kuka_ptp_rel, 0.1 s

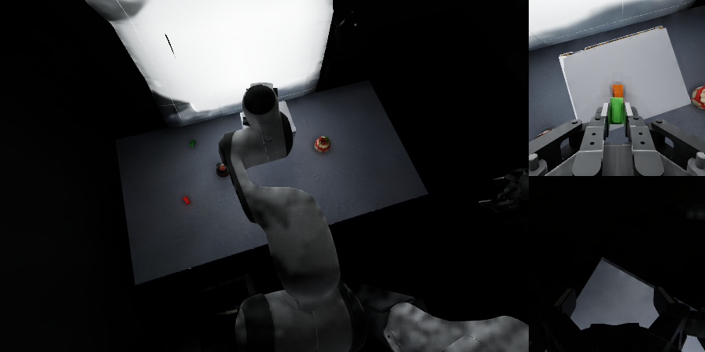R joints 10 -26 -54 -140 -14 127 70, 338 -556 261, 14 9 -99, -53 85 0, 85. L joints -32 41 24 -78 -25 134 -30, 782 37 238, 33 -13 -94, -29 -96 3, 15. Camera 356 166 1009, 30 -9 -95, -29 -96 0

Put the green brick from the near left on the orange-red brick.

R: GRIP(85.0)
L: PTP_REL {A1 -0.01, A2 0.24, A3 -0.04, A4 -0.08, A5 -0.09, A6 0.43, A7 0.16}
L: GRIP(0.4)
